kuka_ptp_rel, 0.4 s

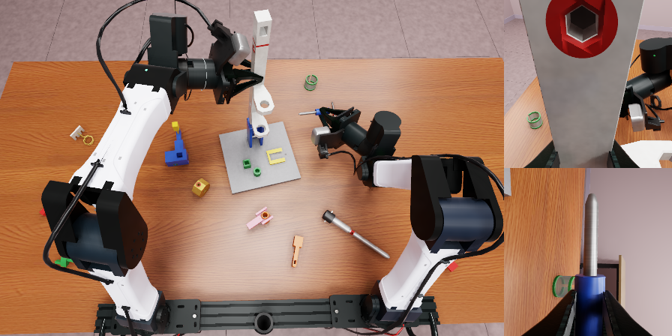R joints -2 118 49 51 -37 -92, 492 -174 111, 79 57 -24, 28 2 96, 17. L joints -10 114 101 -25 61 34, 464 15 305, 22 -93 -29, -97 -22 -1, 24. Camera 58 35 795, 37 -1 -93, -2 -100 1

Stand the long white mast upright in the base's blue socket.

R: GRIP(0.0)
L: PTP_REL {A1 0.00, A2 0.02, A3 0.08, A4 -0.31, A5 0.28, A6 -0.19}
L: GRIP(0.0)
